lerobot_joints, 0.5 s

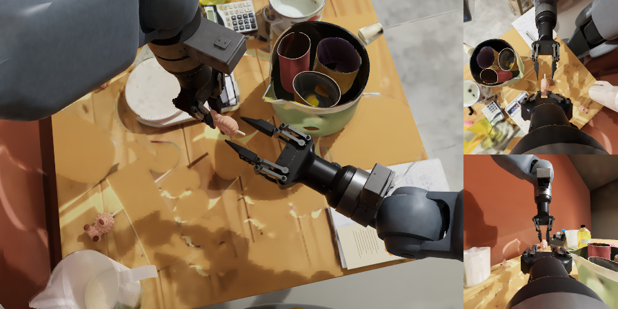R joints -159 -43 87 118 65 34 18, 422 92 163, 48 88 2, 88 -47 -8, 45. L joints 96 79 -50 -94 -68 -4 59, 448 134 157, -9 -5 -99, -88 46 6, 20. Camera 145 1 856, 32 14 -94, 5 -99 -13
{"right_j1.pos": -158.9, "right_j2.pos": -42.5, "right_j3.pos": 86.7, "right_j4.pos": 118.0, "right_j5.pos": 65.4, "right_j6.pos": 34.4, "right_j7.pos": 17.7, "right_grip.pos": 43, "left_j1.pos": 95.9, "left_j2.pos": 79.0, "left_j3.pos": -50.2, "left_j4.pos": -94.2, "left_j5.pos": -67.7, "left_j6.pos": -4.0, "left_j7.pos": 58.9, "left_grip.pos": 19}

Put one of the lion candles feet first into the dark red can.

{"right_j1.pos": -158.2, "right_j2.pos": -44.4, "right_j3.pos": 86.3, "right_j4.pos": 117.1, "right_j5.pos": 66.3, "right_j6.pos": 34.6, "right_j7.pos": 18.5, "right_grip.pos": 21, "left_j1.pos": 97.1, "left_j2.pos": 76.1, "left_j3.pos": -53.2, "left_j4.pos": -94.2, "left_j5.pos": -64.8, "left_j6.pos": -1.3, "left_j7.pos": 60.0, "left_grip.pos": 12}
